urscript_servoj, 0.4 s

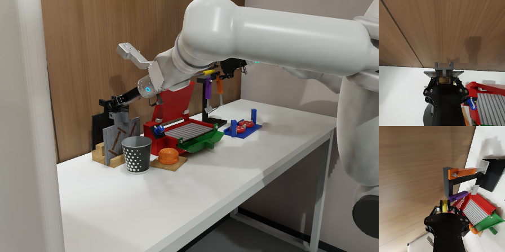R joints 40 27 -28 -95 128 -19 -52, 652 -145 228, 88 26 -40, -41 -1 -91, 15. L joints -99 39 120 -79 -121 1 35, 703 262 176, 87 8 -49, 8 -100 0, 31. Camera -152 909 467, 62 -71 -32, -75 -66 0
servoj([0.6952, 0.4672, -0.4853, -1.6497, 2.2378, -0.3250, -0.9126]) # right
rq_move(201) # right
servoj([-1.7336, 0.6750, 2.0989, -1.3802, -2.1068, 0.0133, 0.6110]) # left
rq_move(140) # left

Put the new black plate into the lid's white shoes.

rq_move(255) # right
servoj([-1.7323, 0.6708, 2.0970, -1.3789, -2.1127, 0.0113, 0.6217]) # left
rq_move(255) # left
